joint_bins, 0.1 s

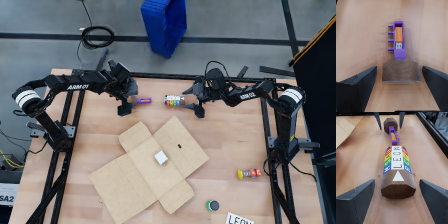R joints -41 117 51 31 -37 -23, 238 -55 35, 0 88 -47, 100 -1 -1, 62. L joints 47 97 49 -18 18 34, 224 184 28, 7 -47 -88, -99 -16 0, 64. Camera -224 7 992, 38 1 -92, 5 -100 1

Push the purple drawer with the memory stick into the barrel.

128 130 129 129 128 128 199 128 128 128 128 128 128 206
